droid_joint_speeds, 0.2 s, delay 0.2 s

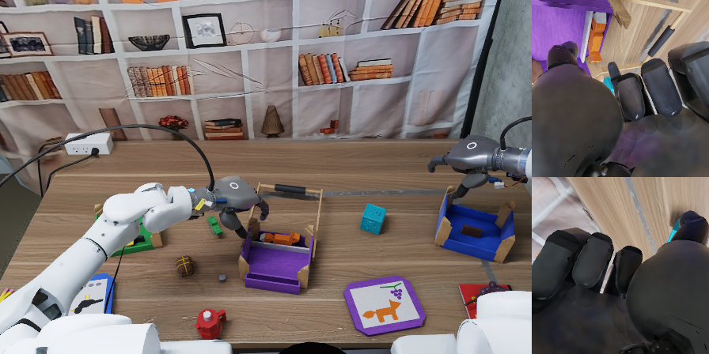R joints -20 -76 -37 -69 -44 52 -3, 594 -417 203, 31 -5 -95, -87 -42 -26, 71, tips -70 -124 233, -69 -209 232, -28 -136 138, -7 -141 132, 7 -152 120. L joints 27 48 40 -93 46 -34 -11, 541 62 126, 15 -17 -98, 78 -59 22, 46, tips -69 139 222, -69 195 222, -32 148 126, -15 158 120, 5 162 111. Camera -182 47 963, 73 -2 -68, -4 -100 -1

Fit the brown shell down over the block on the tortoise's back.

[0.00, 0.00, 0.00, 0.00, 0.00, 0.00, 0.00, 0.24, 0.000, 0.000, 0.000, 0.000, 0.000, 0.000, 0.000, 0.000, 0.000, 0.000, 0.000, 0.000, 0.000, 0.000, 0.000, -0.11, 0.27, -0.03, 0.08, 0.35, -0.48, 0.36, 0.37, -0.009, -0.019, 0.001, -0.010, 0.022, 0.001, 0.000, 0.000, 0.000, 0.000, 0.000, 0.000, 0.000, 0.000, 0.000]
